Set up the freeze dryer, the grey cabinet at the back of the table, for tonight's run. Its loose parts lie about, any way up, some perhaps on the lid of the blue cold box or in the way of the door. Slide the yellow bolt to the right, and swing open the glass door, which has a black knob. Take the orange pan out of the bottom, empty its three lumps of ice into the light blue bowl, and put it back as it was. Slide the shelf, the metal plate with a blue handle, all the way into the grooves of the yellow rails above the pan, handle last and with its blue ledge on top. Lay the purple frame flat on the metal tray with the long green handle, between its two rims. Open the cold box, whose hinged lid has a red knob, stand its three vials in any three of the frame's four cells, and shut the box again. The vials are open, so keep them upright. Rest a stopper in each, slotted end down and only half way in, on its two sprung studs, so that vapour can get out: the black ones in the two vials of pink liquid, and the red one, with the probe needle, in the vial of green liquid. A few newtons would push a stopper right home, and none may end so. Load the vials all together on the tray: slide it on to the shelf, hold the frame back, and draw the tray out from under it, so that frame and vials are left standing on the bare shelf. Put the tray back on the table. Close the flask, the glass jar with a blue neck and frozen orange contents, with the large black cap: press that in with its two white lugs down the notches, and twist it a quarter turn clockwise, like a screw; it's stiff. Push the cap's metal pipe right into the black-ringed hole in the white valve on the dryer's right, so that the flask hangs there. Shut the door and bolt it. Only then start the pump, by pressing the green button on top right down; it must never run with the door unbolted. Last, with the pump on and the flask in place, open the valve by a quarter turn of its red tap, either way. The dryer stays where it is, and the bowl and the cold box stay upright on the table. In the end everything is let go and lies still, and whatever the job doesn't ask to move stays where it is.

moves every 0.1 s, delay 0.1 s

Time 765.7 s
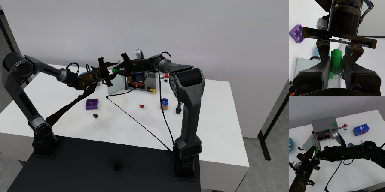C541 R467643463417543537465410527020 L465647476568510573525590464035

L489501489
L489503488
L489503488
L489504487
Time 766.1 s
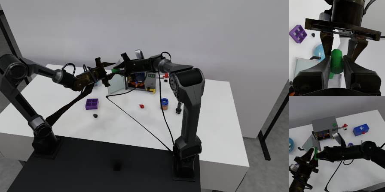C541 R467643463417543537465410527020 L462645472568510573525590465036

L491504488
L494504492
L495505493
L495505492
